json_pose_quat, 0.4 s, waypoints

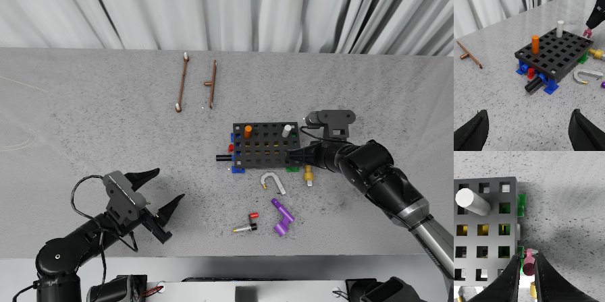R 321 -149 102, 48 9 -87, 6 -100 -7, 10. L 213 176 160, 68 -63 -37, -69 -72 -5, 67. Camera 61 52 740, 37 0 -93, 2 -100 0
{"right": {"position": [0.321, -0.149, 0.102], "rotation": [0.042, -0.967, -0.022, -0.250], "gripper": 0.010}, "left": {"position": [0.213, 0.176, 0.160], "rotation": [0.189, 0.764, -0.320, 0.527], "gripper": 0.067}}

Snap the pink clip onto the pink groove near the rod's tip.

{"right": {"position": [0.324, -0.146, 0.087], "rotation": [0.055, -0.966, -0.020, -0.251], "gripper": 0.000}, "left": {"rotation": [0.193, 0.765, -0.319, 0.526], "gripper": 0.068}}
